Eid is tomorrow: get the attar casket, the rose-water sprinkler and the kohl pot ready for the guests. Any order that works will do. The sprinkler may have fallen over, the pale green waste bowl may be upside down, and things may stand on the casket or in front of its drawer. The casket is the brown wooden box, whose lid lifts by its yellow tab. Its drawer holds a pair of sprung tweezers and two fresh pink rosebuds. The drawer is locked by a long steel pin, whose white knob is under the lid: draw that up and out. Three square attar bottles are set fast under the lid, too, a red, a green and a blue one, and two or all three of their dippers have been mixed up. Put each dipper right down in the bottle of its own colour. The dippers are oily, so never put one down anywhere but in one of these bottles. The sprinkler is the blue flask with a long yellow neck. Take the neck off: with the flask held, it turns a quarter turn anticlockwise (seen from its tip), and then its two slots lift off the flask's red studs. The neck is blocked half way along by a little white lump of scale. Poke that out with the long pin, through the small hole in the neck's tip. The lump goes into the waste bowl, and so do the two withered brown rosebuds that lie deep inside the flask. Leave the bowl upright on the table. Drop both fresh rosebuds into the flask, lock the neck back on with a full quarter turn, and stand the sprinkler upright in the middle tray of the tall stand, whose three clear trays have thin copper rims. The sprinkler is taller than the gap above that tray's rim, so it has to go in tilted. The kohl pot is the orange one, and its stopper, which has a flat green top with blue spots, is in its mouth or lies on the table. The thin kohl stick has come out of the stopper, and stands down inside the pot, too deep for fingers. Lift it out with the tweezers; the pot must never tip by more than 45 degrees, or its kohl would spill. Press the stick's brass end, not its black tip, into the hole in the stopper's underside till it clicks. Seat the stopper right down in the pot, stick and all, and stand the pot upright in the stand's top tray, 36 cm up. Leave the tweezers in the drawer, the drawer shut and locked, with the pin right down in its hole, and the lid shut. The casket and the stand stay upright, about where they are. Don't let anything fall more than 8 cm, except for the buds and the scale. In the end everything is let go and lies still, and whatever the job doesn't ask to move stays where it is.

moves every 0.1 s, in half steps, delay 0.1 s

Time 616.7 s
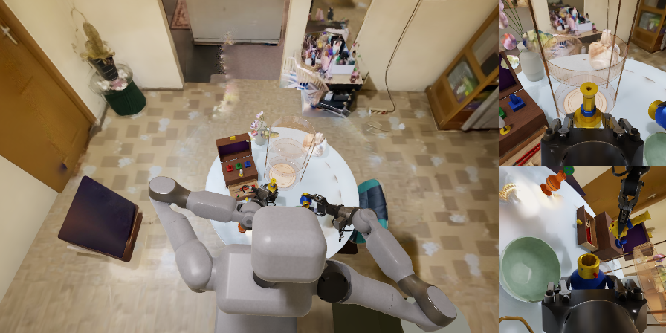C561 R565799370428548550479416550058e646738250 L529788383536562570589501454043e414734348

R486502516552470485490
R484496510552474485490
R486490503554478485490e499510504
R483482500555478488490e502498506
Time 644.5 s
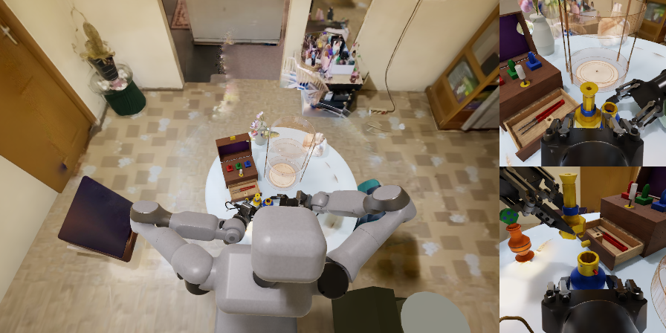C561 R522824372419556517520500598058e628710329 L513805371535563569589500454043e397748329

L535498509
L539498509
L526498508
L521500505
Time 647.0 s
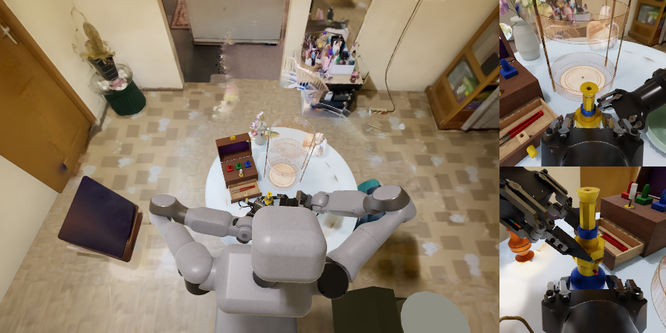C561 R522824372419556517520500598058e628710329 L526808374537563569588500453043e409756337

L499518498
L499518498
L499520498
L499520498
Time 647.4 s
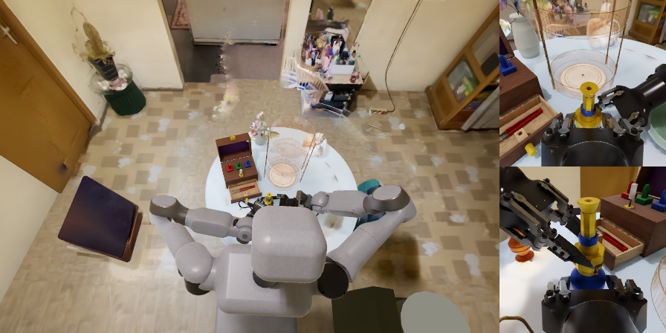C561 R522824372419556517520500598058e628710329 L526811374537563569588500453043e409757337

L497518499
L497518499
L499520498
L499516498
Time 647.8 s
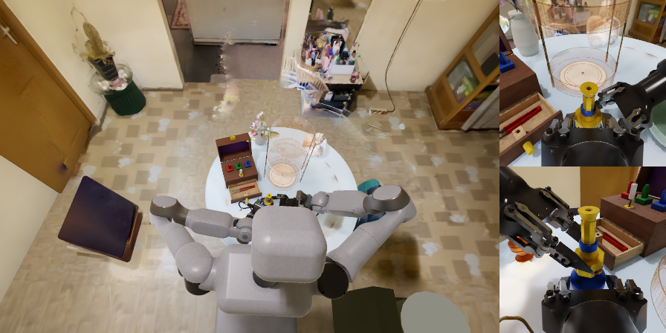C561 R522824372419556517521500598058e628710329 L526813374537563569588500453043e409758336

L497512497
L500500500500500500490
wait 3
R499500498500492500490 L501502497500520500490
R499500498500486500490 L503502497500542500490
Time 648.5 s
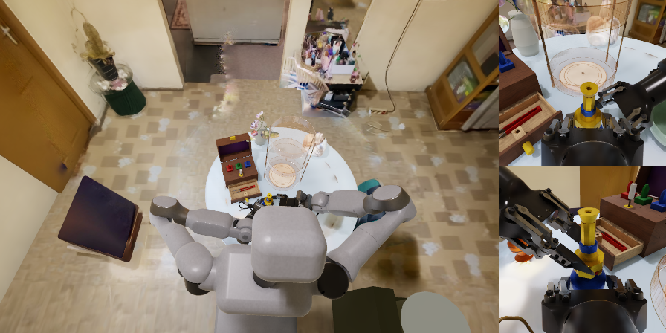C561 R522824373418556516519500598058e627710330 L527813374541562567586500448043e406754335

R497500497502484499490 L499502498501548502490
R497500497502484499490 L497502499501548502490
R497498499500482500490 L497502499500548500490
R496500499500482500490 L496502501500546500490e463460469
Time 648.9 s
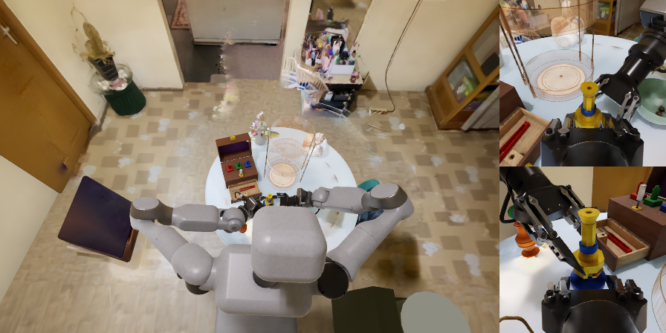C561 R522824372417556506507500600058e625709332 L527813373562562548561500421043e395743328

R496500499500484500490 L496502501501546502490e475470479
R496498501501486502490 L496502501501546502490
R496498501501486502490 L497502503501546502490
R496500501500484500490 L497502503502546499490
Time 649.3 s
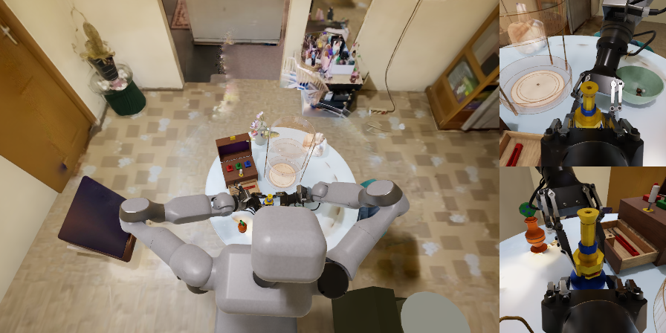C561 R522824371417556497496500600058e622710335 L528813371574563523530500405043e392736326

R499500503500484500490 L498502505502548499490
R499500503501486502490e496516506 L498502505501548502490
R498500505501492502490e502516499 L497502510501526502490
R498500507 L498502511e503506503
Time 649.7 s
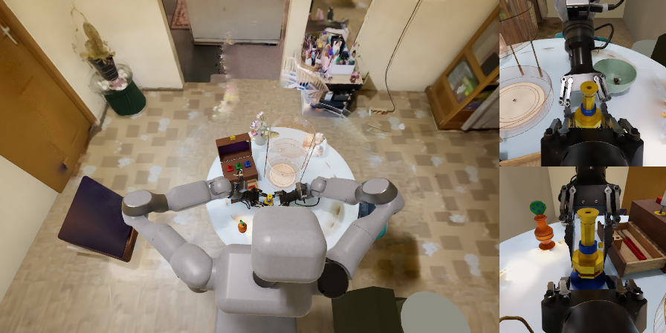C561 R522824371417555489486500599058e621712337 L528813371578563500500500400043e394732330

Le498510494
hold
hold
hold
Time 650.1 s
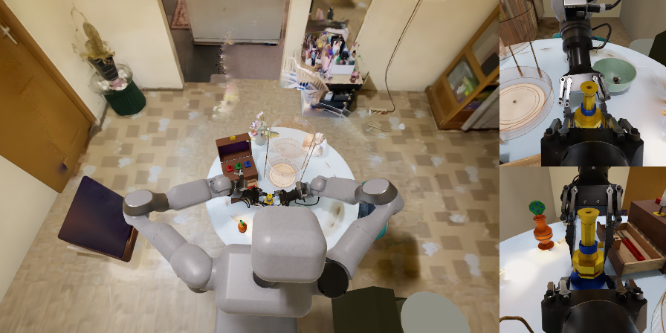C561 R522824371417555488486500599058e621712337 L528813371578562500500500400043e395733331

L498502501502506499490
L500502500502514499490
L500502500500516500490
L501502502500516500490
L501502502500516500490
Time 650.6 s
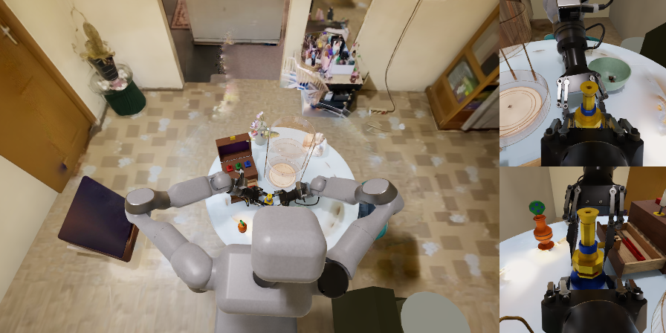C561 R522824371417555488486500599058e621712337 L528813371578562492490501401043e397732333

L501502502501516502490
L501502502503516501490
L501502502502516499490
L500502500500516500490
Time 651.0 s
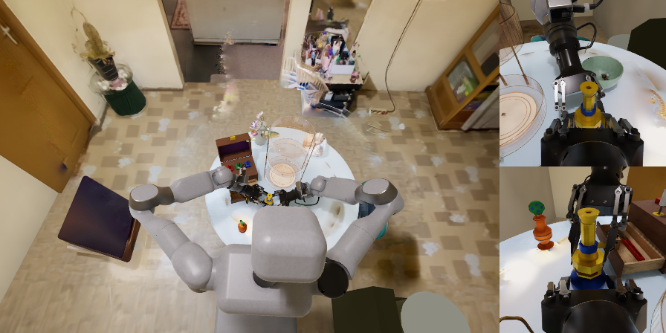C561 R522824372417555489487500599058e621712337 L528813371576562484478501402043e399732336

L500500500500500500490
L500500500500500500490
hold
hold
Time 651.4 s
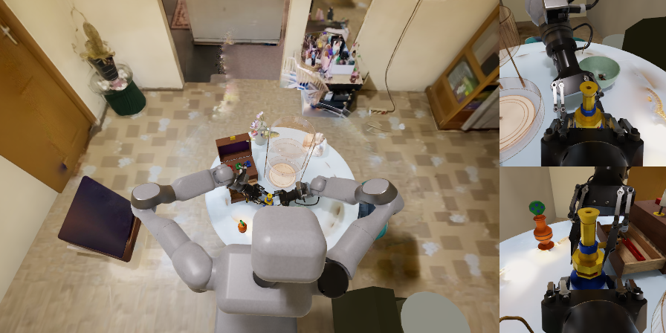C561 R522824371417555488486500599058e621712337 L528813370576562481476500403043e401732338

hold
hold
R500500500500500500517
R500500500500500500517
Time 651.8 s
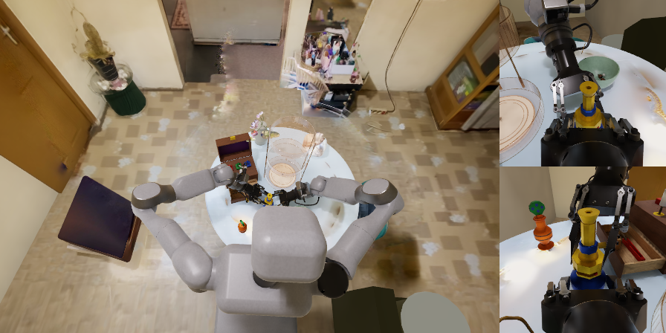C561 R522824371417555488486500599059e621712337 L528813371576562481475501403043e401732338

R500500500500500500514
hold
hold
hold
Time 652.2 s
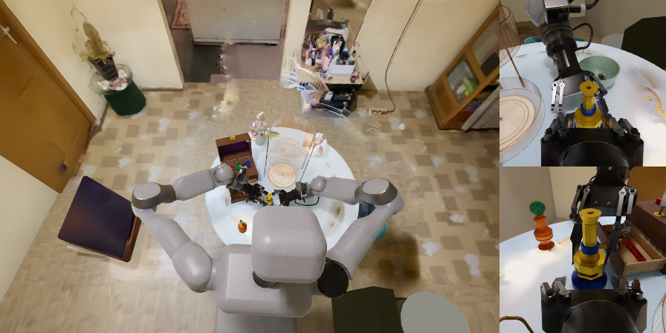C561 R521824371417555488486500599073e622711335 L528813371576562481475501403043e401732338

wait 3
R520486501
R538472505499502498500
R563440498505520485500
R577412485510534475500
R575392466512538474500e599424321
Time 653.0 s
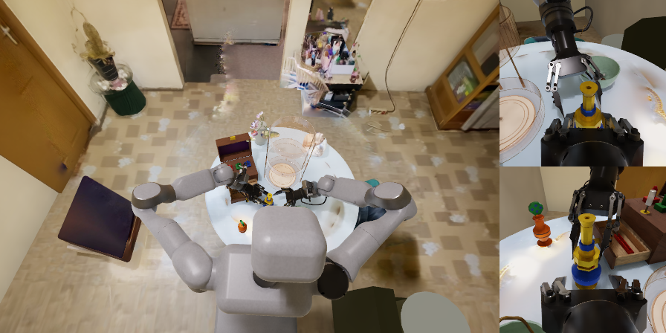C561 R535814372423564501500498600073e630704323 L528813371576562481475501403043e401732338

R570394464512540474500e590464301
R523468481502508499500 L500482500
R477540502494472524500 L500464500
R484596525488462526500 L505420507504486492490
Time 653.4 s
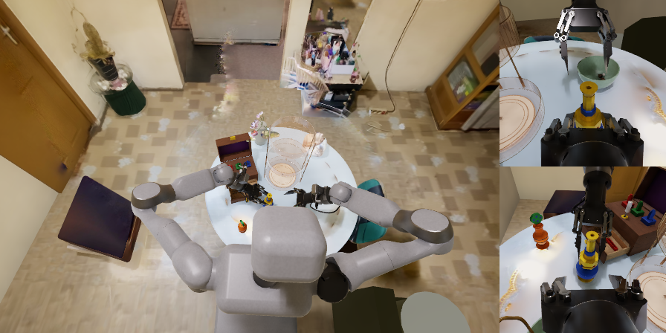C561 R540806368425565506504495600073e638699308 L527811370575563481476500403043e399730336

R480600533487462528500 L510386516506472483490
R490564525493480515500 L510370516507464478490
R505530519 L509370514508458476490
R503502508e511516490 L511368513510458475490e449512425
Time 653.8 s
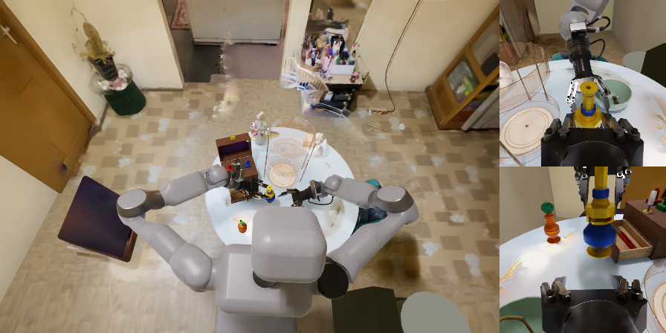C561 R537819371417555490488501599073e629709327 L528788376585553506503506400043e390728326

Re513516489 L512370509508458476490e461516433
L513370508508458474490
L511374507510458475490
L511374507511458477490
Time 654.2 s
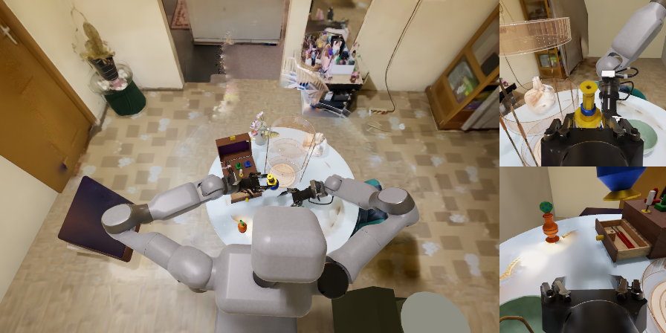C561 R537819371417555490488500599073e631711326 L529763381585537538538508408043e384729315

L513374506509460478490
Re509512490 L511420496507480485490e505514509
Re507512491 L511464490504498494490e503516503
L503496497
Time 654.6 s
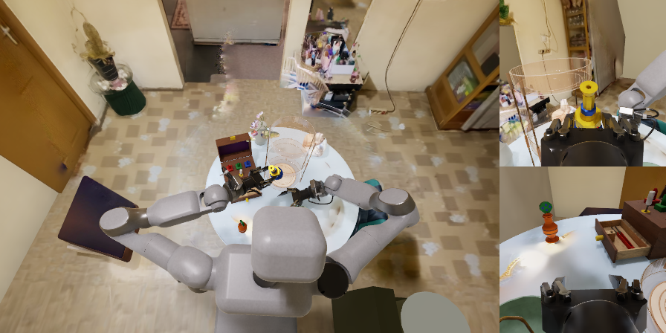C561 R537819372417555490488500599073e631712326 L530748382580527554554507416043e383729315

L501492502
L501494502
L501494502
L501496502
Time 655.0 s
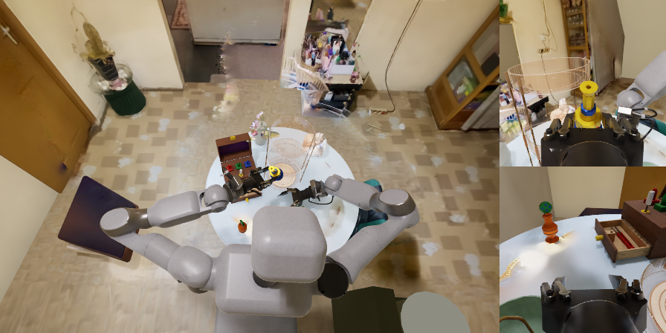C561 R537819372417555490488500599073e631712325 L531748382580527553554506416043e383730315

L501496502
hold
hold
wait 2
L505502513509486495490
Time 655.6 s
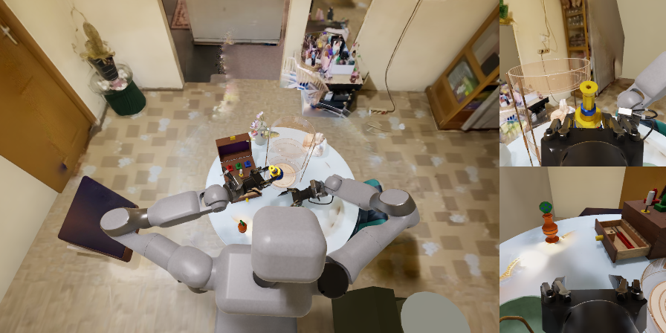C561 R537819372417555490488500599073e632712325 L531747382580527554554507416043e385732316

L511504526515474488490
L522516513514474486490
L526518512514474486490
L524516515514474486490
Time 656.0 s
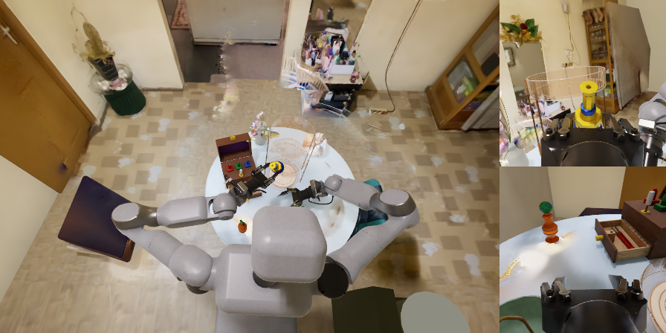C561 R537819372417555490488500599073e632712325 L532746389568510573572512432043e391739324

L525518516512474487490
L524538530507482491490
L529554538504494494490e543556518
L513544531e523536504
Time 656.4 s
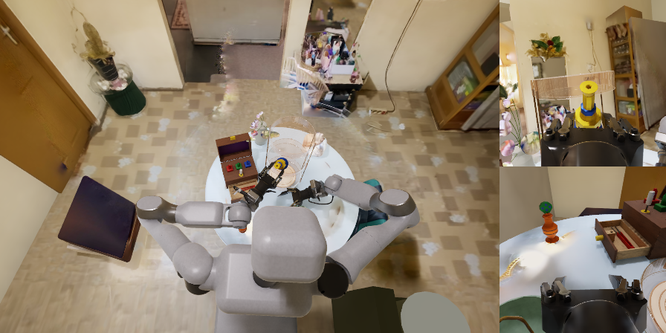C561 R537819372417555490488500599073e632712325 L537751395558499581581510442043e402750333

L512542532
L517534534
L513538531
L511532526490498508490
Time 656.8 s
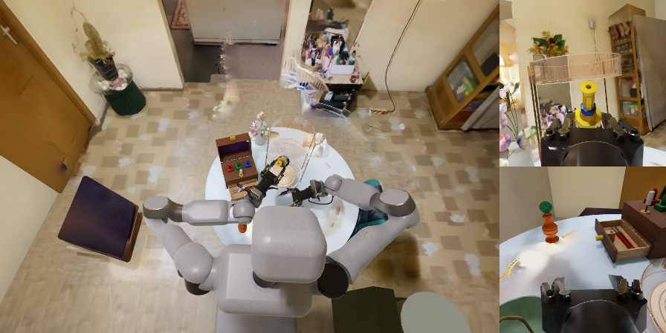C561 R537819372417555490488500599073e632712325 L539758402558499582581510443043e406754335

L513524525483500511490
L513506523486500509490
L507496519493500505490e510500509
L509500512483500511490e511494513
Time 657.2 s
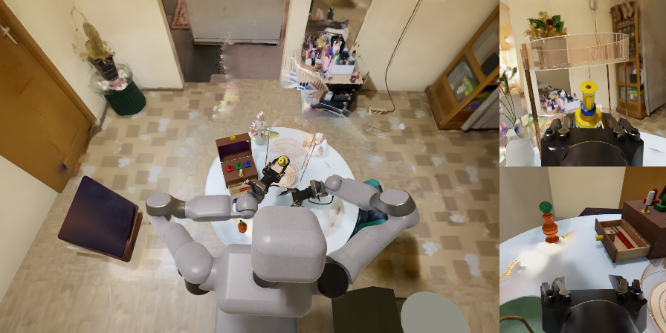C561 R537819372417555490488500599073e632712325 L542762406557512581581509442043e409753338

L506506511472500517490
L507492508470502517490
L505496509470500517490
L505498509470500517490
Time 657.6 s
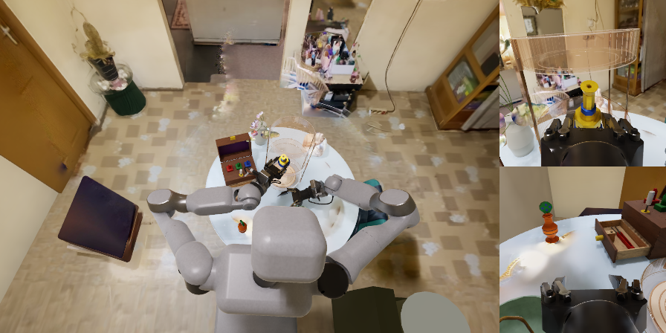C561 R537819372417555490488500599073e632712325 L542765407554537576580505440043e413748343

L507500508468500518490
L504500511468500518490e530418540
L504500511470500517490e529404538
L497496514486500514490
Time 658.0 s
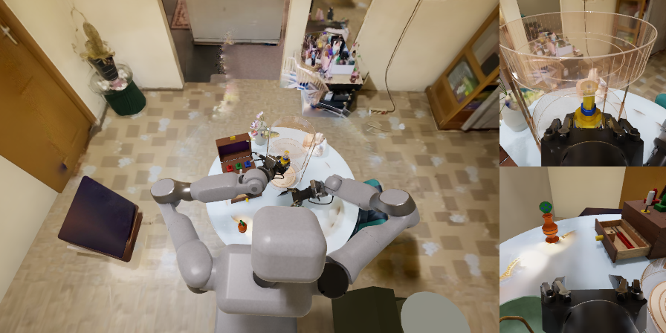C561 R537819372417555490488500599073e632712325 L544766408548561563580500439043e418739349

L498494511
hold
L499504498
hold
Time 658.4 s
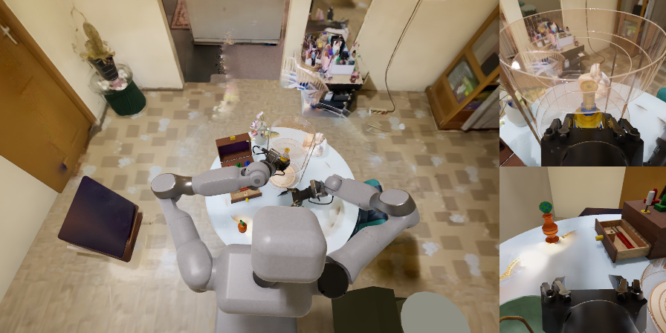C561 R537819372417555490488500599073e632712325 L544766409547563562579501439043e420732352

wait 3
L500504500
L500508500
L500512500e494466500
L500514500e492456501
L494512502
L496516499
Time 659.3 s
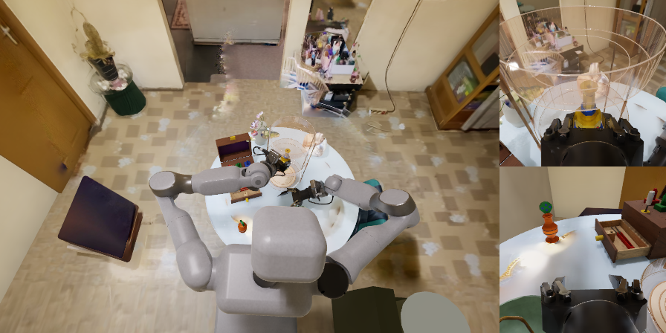C561 R537819372417555490488500599073e632712325 L544766409548562563579501439043e419728352

L496516499e496482499
L495516498e496482499
L500500500500500500490
L500500500
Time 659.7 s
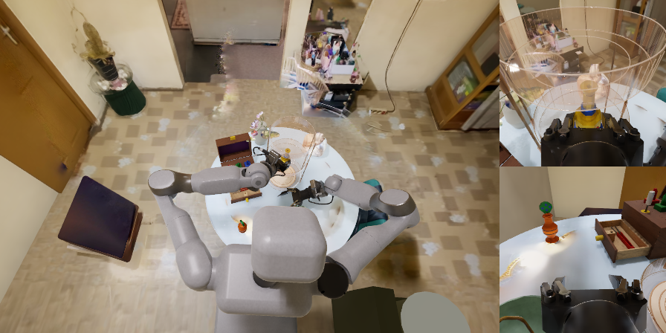C561 R537819372417555490488500599073e632712325 L545766409548561563579501439043e419725352

hold
L498504501
L498504501
L498504501500500500517
L498502501500500500517
L498502501500500500515
L499504498500500500505
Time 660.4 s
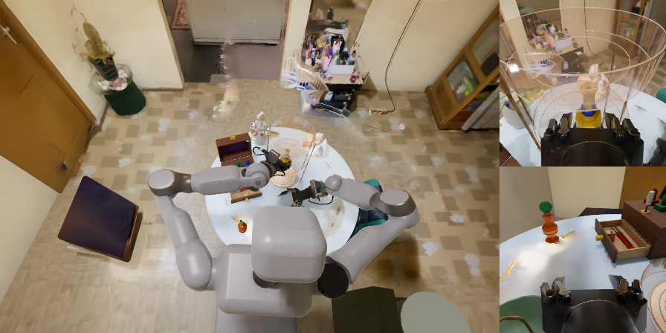C561 R537819372417555490488500599073e632712325 L545766410548561563579501439058e418725351

hold
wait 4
L482498479499500503500
L463494456
L443490425498500501500
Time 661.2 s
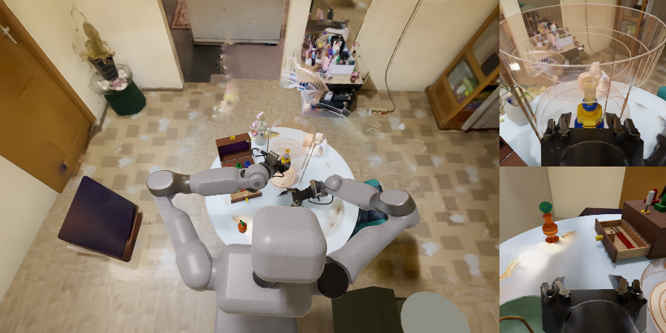C561 R537819372417555490488500599073e632712325 L540767406547562563580501439058e414725348

L428488403e427474450
L430500402505512490500e393496411
L436516413510522481500
L437542425511530472500
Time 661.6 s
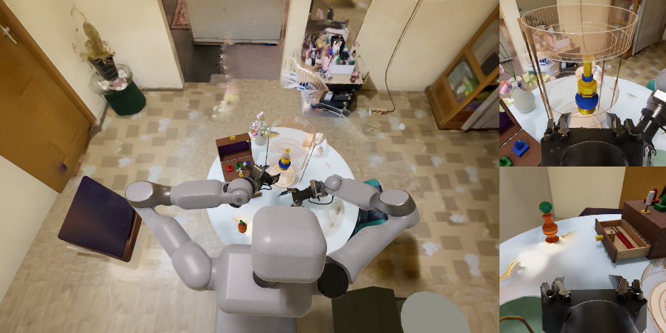C561 R537819372417555490488500599073e632712325 L527766389556555562575498434058e396725331

L445548431512538468500
L440558441513542476500
L440556447515544482500
L441554460517544489500
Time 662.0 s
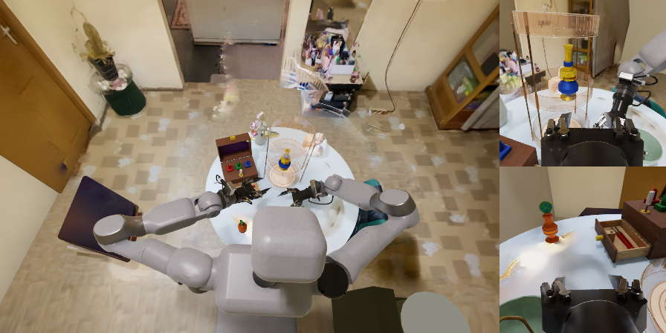C561 R537819372417555490488500599073e632712325 L518773375583534544548495412058e379728303

L443550467519546493500
L447544470519546499500
L448542474518546504500
L455536476518548508500
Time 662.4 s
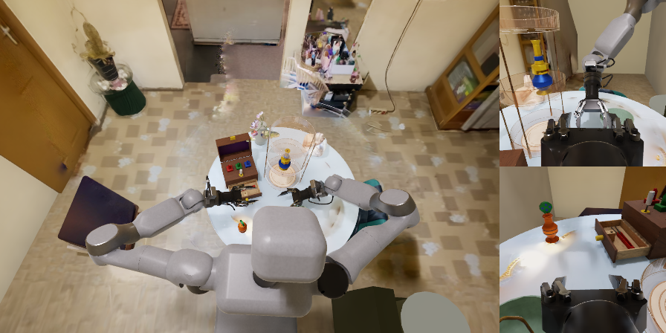C561 R537819372417555490488500599073e632712325 L509781365595528515513508401058e376728297

L458534479518548515500
L462526482519548517500
L463522481519548517500e516520545
L466522483516548520500e520522548
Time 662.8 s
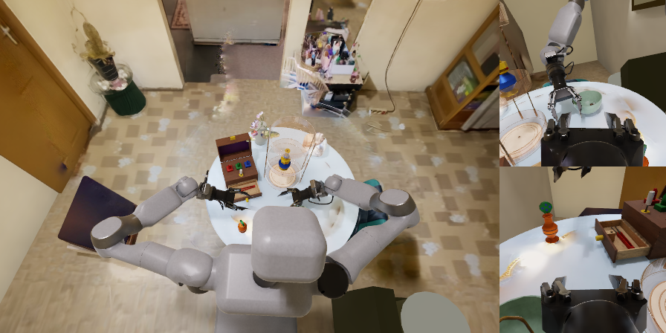C561 R537819372417555490488500599073e632712325 L501788357591539483474519405058e379729304

L468522482513546523500
L472518482511544526500
L473516484511544530500
L473516484510544533500
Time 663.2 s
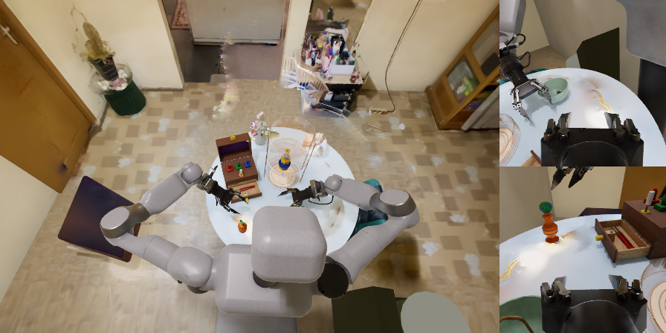C561 R537819372417555490488500599073e632712325 L494794351571557458441516421058e384731315

L474516482508544533500
L474518480508544533500
L473518478508544533500e550440573
L486508490505524519500e532446546
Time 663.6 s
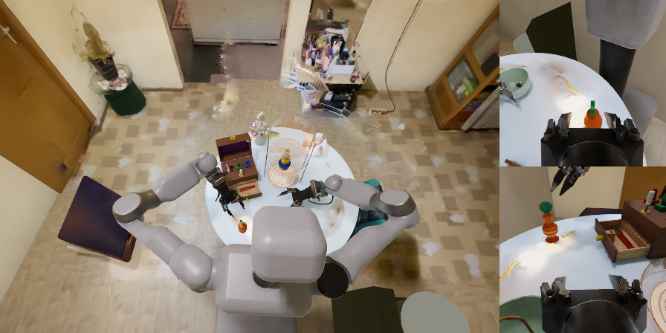C561 R537819372417555490488500599073e632712325 L489797347544571445419505442058e391729326

L494500500503508508500
hold
hold
hold
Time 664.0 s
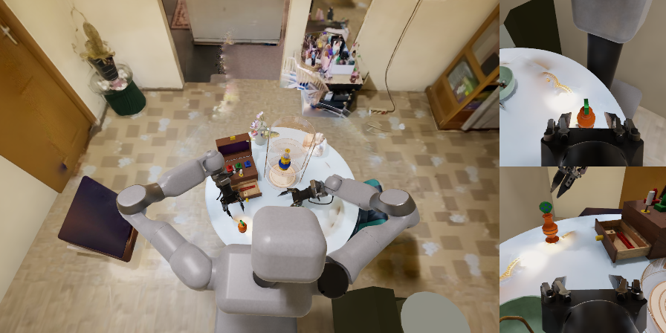C561 R537819372417555490488500599073e632712325 L488798346535574443415501448058e394723331

L505510492500496500468
L512522481500490500468
L513528472498492501476
L509526473498496501493e500480500
